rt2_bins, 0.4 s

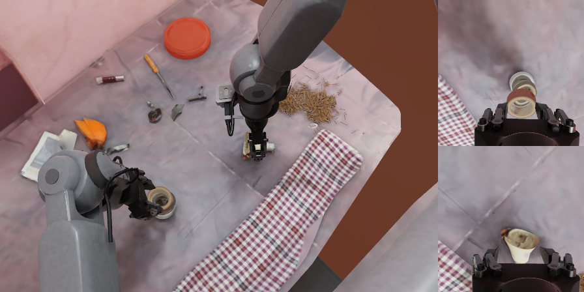R 401 -221 20, -5 -5 -100, 75 -66 0, 72. L 436 46 91, -3 -35 -94, 92 -37 10, 48. Camera 116 171 968, 33 -31 -89, -69 -73 0

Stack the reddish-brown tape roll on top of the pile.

0 128 128 128 128 128 128 49 130 121 123 122 143 141 248
